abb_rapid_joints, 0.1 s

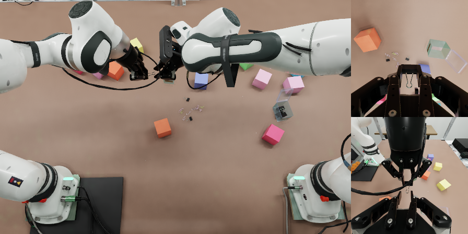R joints 31 18 26 -113 45 156 -77, 381 92 251, -4 65 -76, 100 5 0, 33. L joints -21 -6 -20 -137 -26 142 -115, 383 143 240, 2 -34 -94, 100 5 0, 29. Camera -95 17 1036, 35 1 -94, 0 -100 -1
T_ROB_R: MoveAbsJ [30.6,18.3,25.7,-112.7,44.7,155.9,-77.3], vmax, fine, tool0;
T_ROB_R: g_MoveTo 33.0;
T_ROB_L: MoveAbsJ [-21.2,-6.1,-20.2,-137.0,-26.5,142.5,-114.9], vmax, fine, tool0;
T_ROB_L: g_MoveTo 29.1;

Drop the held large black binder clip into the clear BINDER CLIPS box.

T_ROB_R: MoveAbsJ [32.8,21.7,24.4,-109.9,42.0,157.1,-74.3], vmax, fine, tool0;
T_ROB_R: g_MoveTo 32.8;
T_ROB_L: MoveAbsJ [-21.2,-6.2,-20.2,-137.1,-26.4,142.5,-114.9], vmax, fine, tool0;
T_ROB_L: g_MoveTo 0.0;
